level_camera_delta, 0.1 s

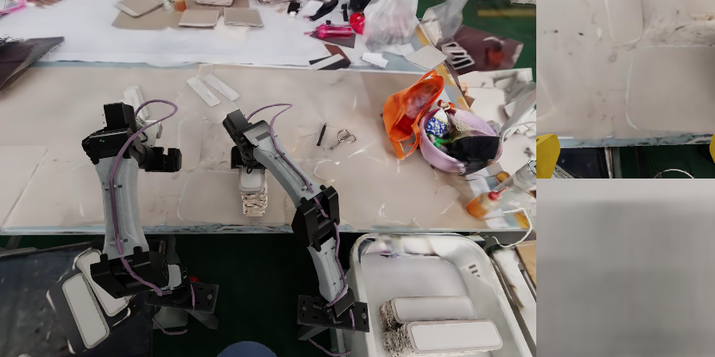R -33 737 550, -1 92 39, 100 -1 3, 71. L -291 631 471, 1 86 51, 100 0 -1, 94. Camera 923, 2 83 55, 100 -3 0

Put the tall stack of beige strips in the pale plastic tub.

R552432513519516507459 L500500500500500500501
